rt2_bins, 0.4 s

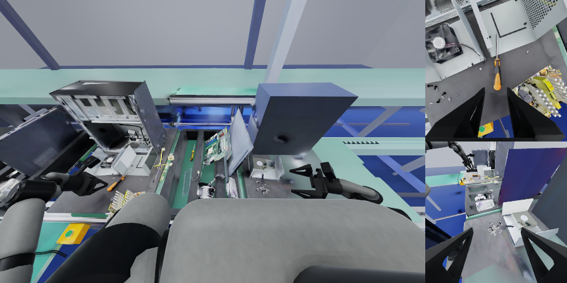R 291 -266 137, 32 88 -34, 94 -34 0, 90. L 300 575 81, 41 -16 -90, -38 -93 0, 43. Base. Camera 63 62 602, 70 1 -72, 1 -100 -1

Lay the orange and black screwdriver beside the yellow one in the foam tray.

0 128 128 128 128 128 128 2 129 126 124 127 127 126 132 128 128 128
